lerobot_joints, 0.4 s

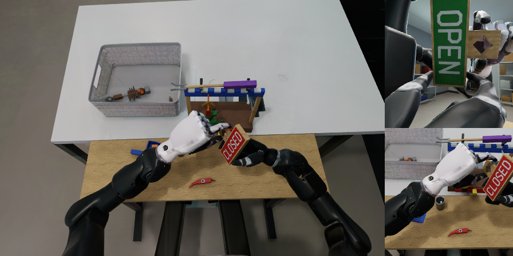R joints -31 -33 30 5 66 3 40, 372 -89 255, -47 72 51, 84 54 1, 45, tips 2 83 169, 2 145 186, -10 96 122, -27 101 119, -48 106 117. L joints -48 23 -44 -7 32 -7 16, 420 -84 296, 25 -92 -32, 15 -29 95, 41, tips -5 96 165, -3 155 173, 7 109 114, 24 112 115, 42 111 114. Camera 146 -12 862, 45 2 -89, -4 -100 -4
{"right_j1.pos": -31.4, "right_j2.pos": -33.4, "right_j3.pos": 30.4, "right_j4.pos": 5.2, "right_j5.pos": 65.5, "right_j6.pos": 3.0, "right_j7.pos": 40.5, "right_grip.pos": 49, "right_thumb_x.pos": 2.3, "right_thumb_y.pos": 83.3, "right_thumb_z.pos": 168.8, "right_index_x.pos": 2.0, "right_index_y.pos": 145.4, "right_index_z.pos": 186.3, "right_middle_x.pos": -10.4, "right_middle_y.pos": 95.9, "right_middle_z.pos": 121.6, "right_ring_x.pos": -27.3, "right_ring_y.pos": 101.2, "right_ring_z.pos": 119.4, "right_little_x.pos": -47.9, "right_little_y.pos": 105.7, "right_little_z.pos": 117.2, "left_j1.pos": -47.8, "left_j2.pos": 23.3, "left_j3.pos": -44.2, "left_j4.pos": -6.6, "left_j5.pos": 31.6, "left_j6.pos": -6.6, "left_j7.pos": 15.7, "left_grip.pos": 43, "left_thumb_x.pos": -4.7, "left_thumb_y.pos": 96.5, "left_thumb_z.pos": 165.5, "left_index_x.pos": -3.4, "left_index_y.pos": 154.8, "left_index_z.pos": 173.1, "left_middle_x.pos": 6.6, "left_middle_y.pos": 109.4, "left_middle_z.pos": 114.1, "left_ring_x.pos": 24.3, "left_ring_y.pos": 112.2, "left_ring_z.pos": 115.2, "left_little_x.pos": 42.3, "left_little_y.pos": 110.8, "left_little_z.pos": 113.8}

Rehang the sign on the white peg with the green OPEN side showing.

{"right_j1.pos": -31.5, "right_j2.pos": -33.3, "right_j3.pos": 30.3, "right_j4.pos": 5.1, "right_j5.pos": 65.5, "right_j6.pos": 2.8, "right_j7.pos": 40.3, "right_grip.pos": 0, "right_thumb_x.pos": 2.3, "right_thumb_y.pos": 83.3, "right_thumb_z.pos": 168.8, "right_index_x.pos": 2.0, "right_index_y.pos": 145.4, "right_index_z.pos": 186.3, "right_middle_x.pos": -10.4, "right_middle_y.pos": 95.9, "right_middle_z.pos": 121.6, "right_ring_x.pos": -27.2, "right_ring_y.pos": 101.2, "right_ring_z.pos": 119.3, "right_little_x.pos": -47.9, "right_little_y.pos": 105.7, "right_little_z.pos": 117.2, "left_j1.pos": -47.3, "left_j2.pos": 25.3, "left_j3.pos": -43.6, "left_j4.pos": -8.5, "left_j5.pos": 30.3, "left_j6.pos": -6.6, "left_j7.pos": 15.2, "left_grip.pos": 50, "left_thumb_x.pos": -4.7, "left_thumb_y.pos": 95.5, "left_thumb_z.pos": 165.7, "left_index_x.pos": -3.4, "left_index_y.pos": 155.8, "left_index_z.pos": 173.2, "left_middle_x.pos": 6.6, "left_middle_y.pos": 109.4, "left_middle_z.pos": 114.1, "left_ring_x.pos": 24.3, "left_ring_y.pos": 112.2, "left_ring_z.pos": 115.2, "left_little_x.pos": 42.3, "left_little_y.pos": 110.8, "left_little_z.pos": 113.8}
